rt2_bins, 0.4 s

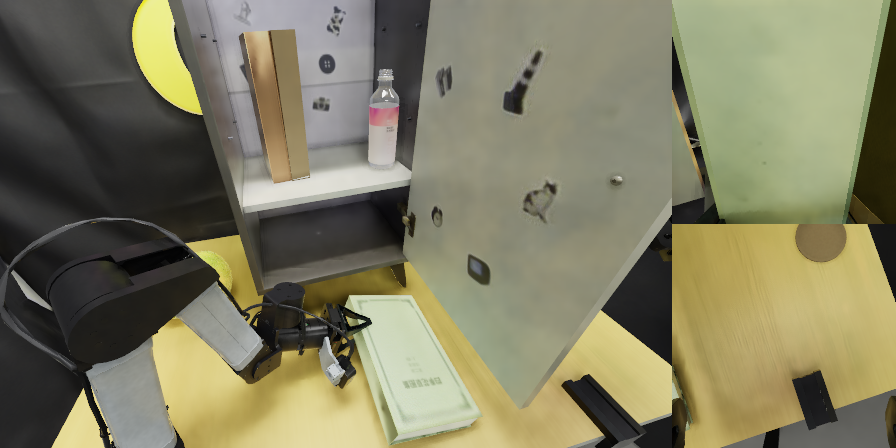R 269 -348 314, 47 2 -88, 3 -100 -1, 98. L 279 30 74, 39 -87 -31, -7 30 -95, 40. Camera -77 15 581, 82 13 -56, 13 -99 -5

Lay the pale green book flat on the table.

0 128 128 128 128 128 128 0 129 128 128 128 128 127 255
